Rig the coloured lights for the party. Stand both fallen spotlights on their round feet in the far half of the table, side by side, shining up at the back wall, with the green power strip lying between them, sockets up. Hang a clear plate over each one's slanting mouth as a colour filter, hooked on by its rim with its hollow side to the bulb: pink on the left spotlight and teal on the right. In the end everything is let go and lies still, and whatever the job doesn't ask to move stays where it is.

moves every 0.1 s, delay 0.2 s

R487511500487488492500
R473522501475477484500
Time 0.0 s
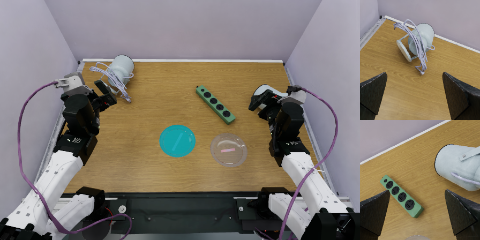C558 R579661378511516598591538483083 L427646378479510597594475523083

R460520512473468480500
R452510522478463480500
R447516527482460481500
R445522528485458482500
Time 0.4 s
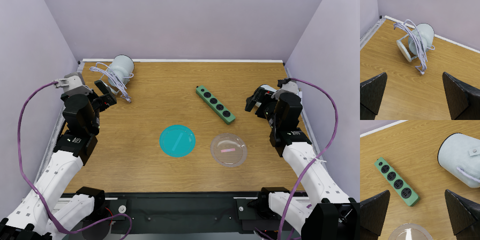C558 R574666381499535594596525492083 L427647378479510597594475523083

R446524531491458482500
R447528534495457483500
R455533533498461484500
R462534531500465486500
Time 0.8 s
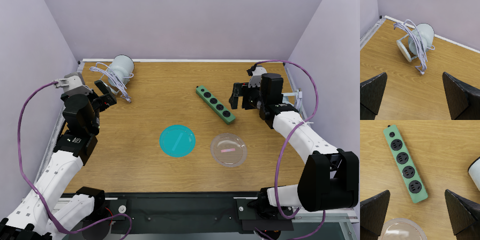C558 R559676391473555579596511525083 L427647378479510597594475523083

R472530525501475490500
R479524520501484494500
R486509514502490498500
R490495512505494500500
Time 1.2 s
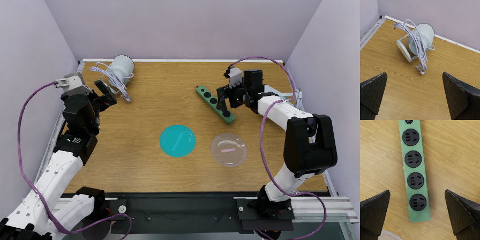C558 R550692398460565564586502551083 L427647378479510597594475523083

R492485512507495501500
R492482512507496502500
R492483512506496502500
R492483511506496502500
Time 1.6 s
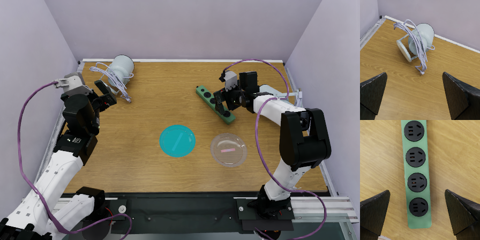C558 R549697399459568561584501554083 L427647378479510597594475523083

R493485510505497502500
R495492505503498501500
R497497501
hold
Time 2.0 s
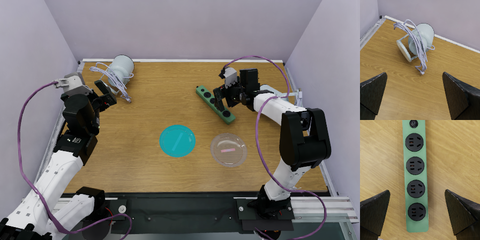C558 R548693402457564563583500556083 L427647378479510597594475523083

hold
hold
hold
R497508508502500501500
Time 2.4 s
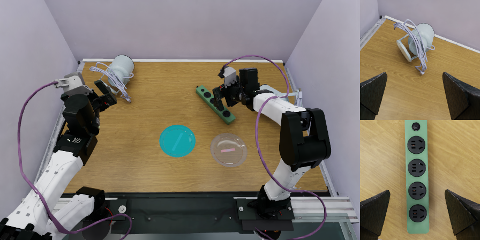C558 R547692402456564563582500557083 L427647378479510597594475523083

R493516516504500501500
R490526517504500501500
R489531514
R492524509
R496519506500502500500
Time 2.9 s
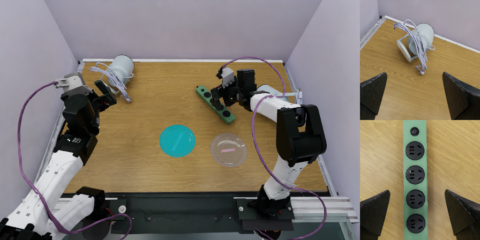C558 R545697405455562564581499558083 L427647378479510597594475523083

R499518504
R500520503498503500500
R501518502498503500500
R501517501498503500500
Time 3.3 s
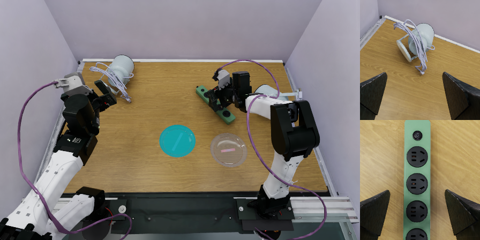C558 R542701408454561565580498559083 L427647378479510597594475523083

R501514500498503500500
R501515499497503500500
R501517498496503500500
R501518498496503499500
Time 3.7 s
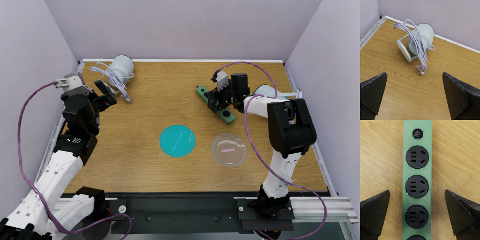C558 R542704408454561564580498560083 L427647378479510597594475523083

R502515499497503500500
R502510499498503500500
R503507500498503500500
R503505500498504500500
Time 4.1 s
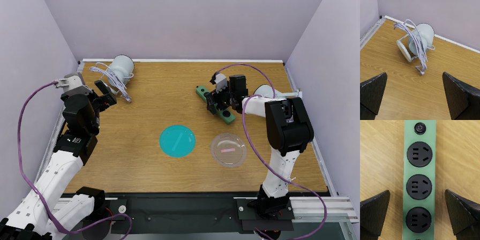C558 R541707408454563563580499560083 L427647378479510597594475523083

R503506499498504500500
R503506499498503500500
R503506499498503500500
R503505499499503499500
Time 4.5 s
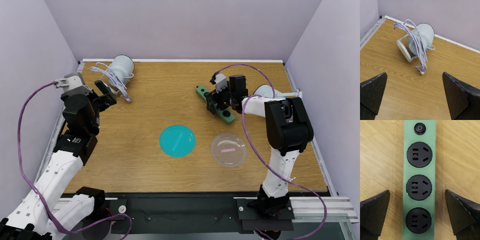C558 R541707408454563563580499560083 L427647378479510597594475523083

R503504499
R502502499
R501502498
R500503498
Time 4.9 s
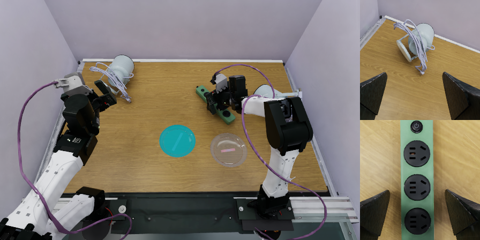C558 R542708408455563564582499558083 L427647378479510597594475523083

R500503497
R500503497
R500503497
R501502497
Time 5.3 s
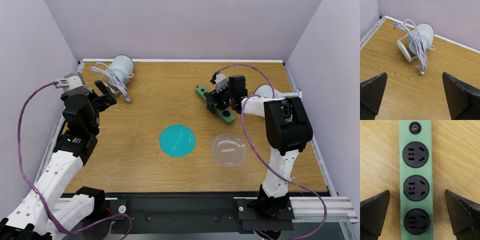C558 R542708409456563564582499557083 L427647378479510597594475523083

hold
hold
hold
hold
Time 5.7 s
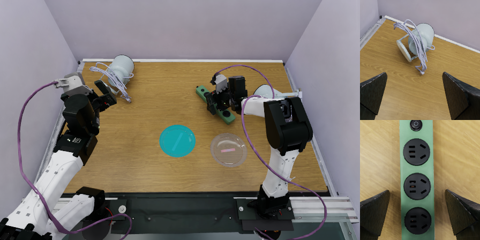C558 R542709408456564564582499557083 L427647378479510597594475523083

hold
R500499500500499500460
R500499500500499500460
R500499500500499500460
R499499500500499500460
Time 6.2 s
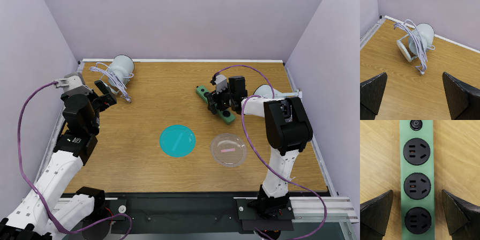C558 R542709408456564564582499557059 L427647378479510597594475523083

R499499500500499500460
R499499500499499501460
R500494498497502499490
R499488497495504498490
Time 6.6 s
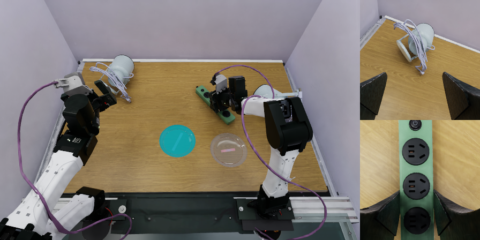C558 R542709408456564564582499557045 L427647378479510597594475523083

R491480503494509496490
R486471510494514494490
R472464523496522495490
R463460534499529495490
R454469542501536498490
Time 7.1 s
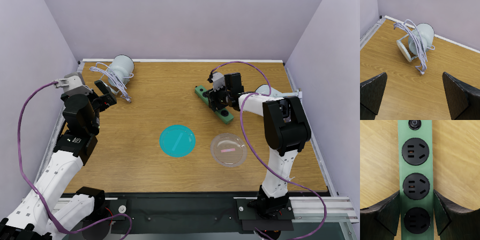C558 R539706408462569561585499553045 L427647378479510597594475523083

R450482542501541500490
R450498537503542502490
R451506534505541504490
R460511528507535505490
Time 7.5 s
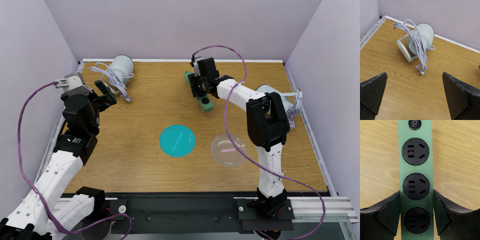C558 R519697421478569569595498532045 L427647378479510597594475523083

R468511526509528506490
R484507521508520504490
R494502519508513503490
R504499516507510502490
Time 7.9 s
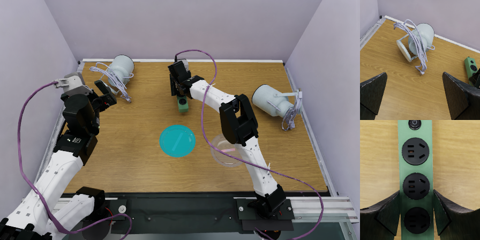C558 R501706426492568573599500510045 L427647378479510597594475523083

R507498513506508501490
R506497512506507501490
R506497512506506501490
R506497512506506501490
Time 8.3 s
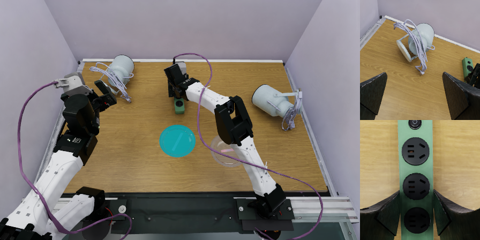C558 R499709427495567574600501506045 L427647378479510597594475523083

R506497512506506501490
R506497511505506500490
R506497511505506500490
R506498510505506500490
R505497509504505501490
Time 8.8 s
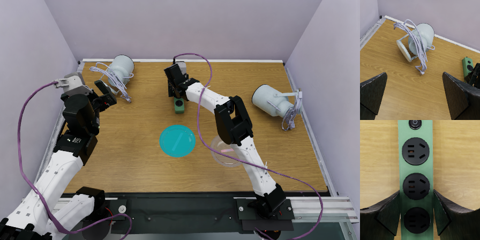C558 R499709428496566575600501505045 L427647378479510597594475523083

R503497506503503501490
R503498504
R502498502
R502499501
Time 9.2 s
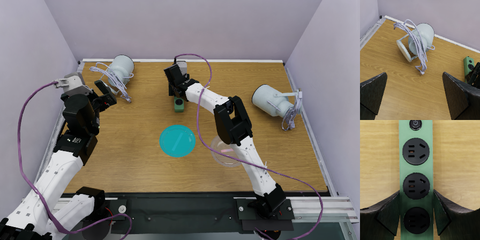C558 R500709430499563577600501501045 L427647378479510597594475523083

hold
hold
hold
hold
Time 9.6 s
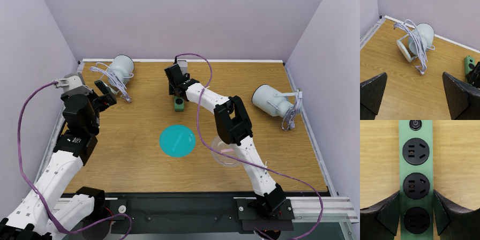C558 R500708431499563578600502500045 L427647378479510597594475523083

R499500498
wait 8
R500500498499500499528
R500500498499500499528
R500500498499500499527
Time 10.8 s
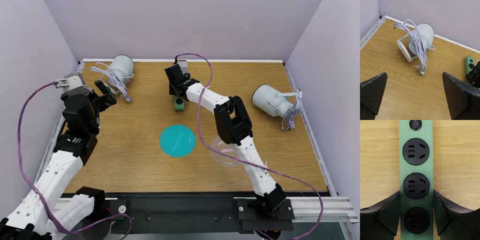C558 R501708431499563578600502500045 L427647378479510597594475523083

hold
hold
hold
hold
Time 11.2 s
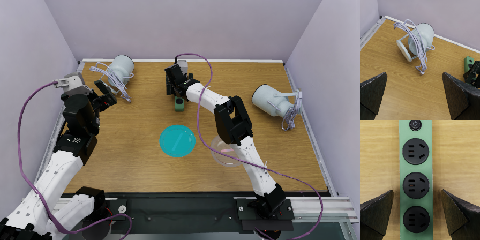C558 R501708430499563578600501500072 L427647378479510597594475523083

R500489495
R501480491500501499500
R502469485
R503457480500501499500
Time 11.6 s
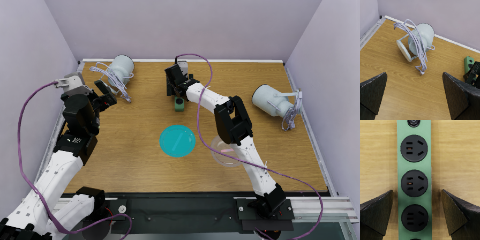C558 R501709430500564577600500500072 L427647378479510597594475523083

R508443473501502498500 L498513497481500514500
R509436468501502497500 L495525493462500529500
R524438460499500489510 L500519504455500536500
R539444455497499482510 L505507512457499538500
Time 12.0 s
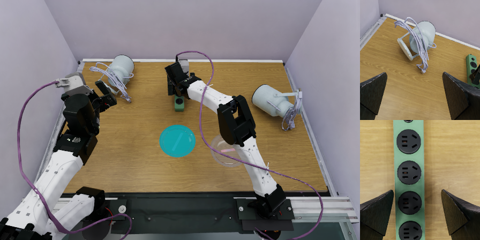C558 R504702425502566575600497500072 L426648378479515597595480524083

R559454454495497474508 L510509522461499539500
R571460456494495468500 L511511525464498541500
R578466461494493465500 L514510530470499543500
R584469466494492464500 L517510534473500545500
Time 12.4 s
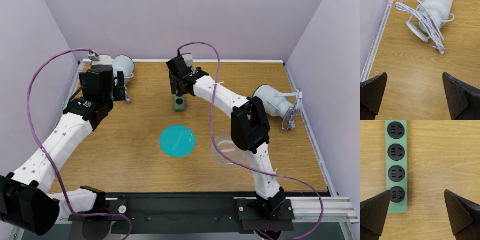C558 R512685413510567574599484502082 L432652386472544585595522520083

R591475470493491463500 L520514538476501546500
R595478472492491463500 L521515542479502546500
R594481473491490462500 L518519541481503547500
R591483473491489462500 L515522539482503547500
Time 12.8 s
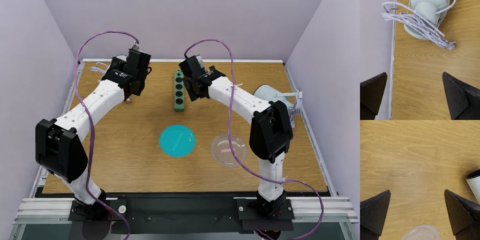C558 R534677401524567570589455512082 L443659400457552574579561503083

R587487473490488462500 L508522535484503545500
R585490475489488463500 L504521534486502542500
R581493479490487464500 L495515530489501535500
R578496482490487466500 L491508529493500530500
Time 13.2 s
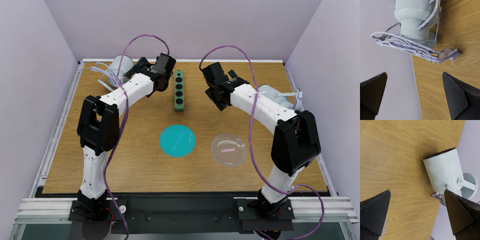C558 R561675391540565565567431528082 L450673414442546568547586482083

R570502487492488471500 L485501524496499523500
R563504494494490476500 L482497522498499518500
R552509497496495484500 L475496519500496513500
R544515497497499490500 L472498516502494509500
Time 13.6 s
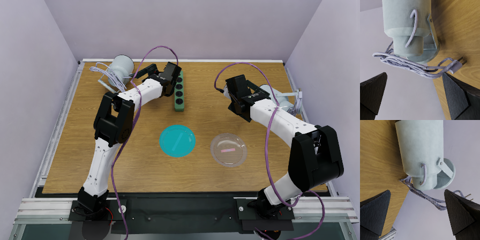C558 R585677382552560561541420544082 L450683421435538566521592468083

R526510500499500495500 L478497510502494507500
R512505502 L487495505502496505500
R502501504502497500500 L494492502503497504500
R499502503502498501500 L496490500503497503500
